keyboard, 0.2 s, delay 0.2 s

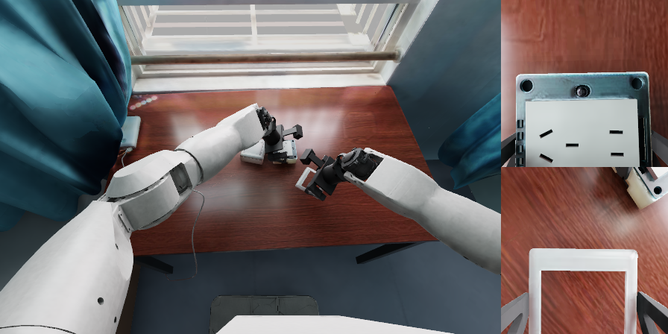R 207 739 349, -32 92 22, 55 -1 83, 86. L 119 793 501, 47 88 -1, 0 -1 -100, 87. Base. Head 0 61. Camera 824, 0 88 48, 100 0 0

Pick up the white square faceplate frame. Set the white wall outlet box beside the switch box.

R> a6 f4 s5 j1 x11 L> f2 x11
